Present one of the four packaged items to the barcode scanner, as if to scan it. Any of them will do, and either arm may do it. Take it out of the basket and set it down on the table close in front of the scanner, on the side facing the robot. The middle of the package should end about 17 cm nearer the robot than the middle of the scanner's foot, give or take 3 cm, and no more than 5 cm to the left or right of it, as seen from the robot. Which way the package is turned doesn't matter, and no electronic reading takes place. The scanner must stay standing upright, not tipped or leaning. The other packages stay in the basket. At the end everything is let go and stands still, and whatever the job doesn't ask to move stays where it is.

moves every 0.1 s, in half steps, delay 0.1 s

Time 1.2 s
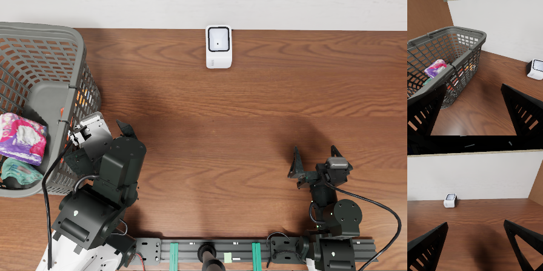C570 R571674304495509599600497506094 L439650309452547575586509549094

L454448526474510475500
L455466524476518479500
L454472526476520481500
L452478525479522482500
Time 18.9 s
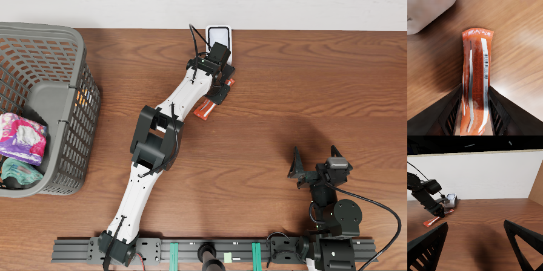C570 R571674304495509599600497506094 L512727369515597520581500441040

L503496508
L502494506
L501494504
L501494502
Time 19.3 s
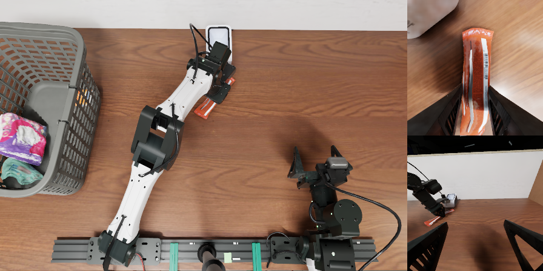C570 R571674304495509599600497506094 L513727370515597521581501441040

L500494500
L500496500
L500496500
L500496500
L500496500
L500496500
L500496500
L500496500
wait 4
L500496500
hold
hold
L500496500500500500533
L500496500500500500533
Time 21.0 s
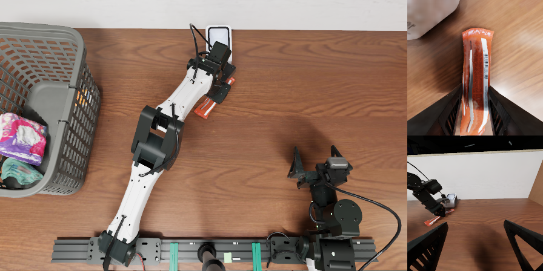C570 R571674304495509599600497506094 L513727371515597521581501441047

L500496500500500500518
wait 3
L497474499501500497500
L497452497
L492412488508500493500
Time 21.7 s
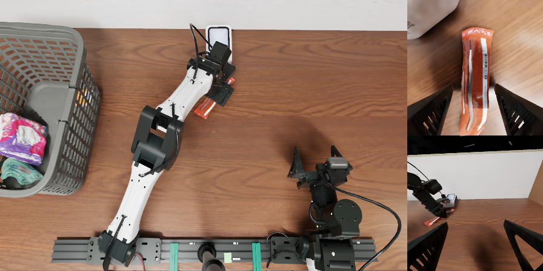C570 R571674304495509599600497506094 L512727370514597520581501441072

L490372489515498488500
L483346481520498485500
L478350474521498482500
L477392470516500484500
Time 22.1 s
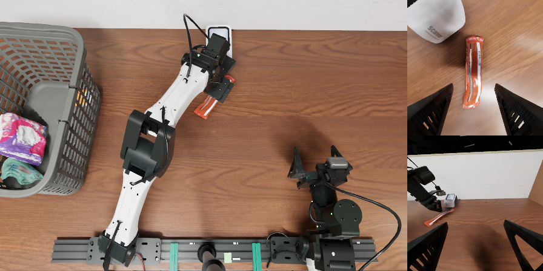C570 R571674304495509599600497506094 L511708367518595527581502441072

L477428470508500487500
L480472479502500493500
L484494491
L489502498
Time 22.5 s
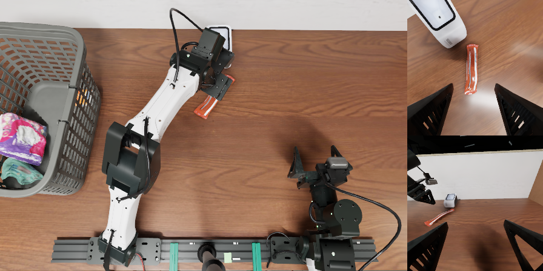C570 R571674304495509599600497506094 L510696363523592533580502441072

L491502499
L489502499
L489502498
L491498499
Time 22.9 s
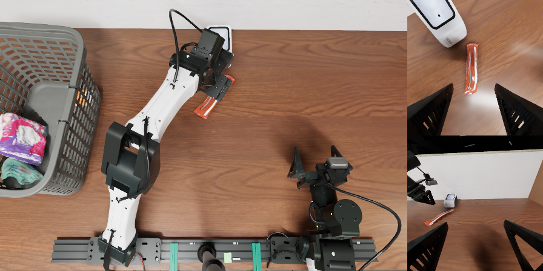C570 R571674304495509599600497506094 L509697363523592533581501441072

L496494499
L500490500
L502492499
hold
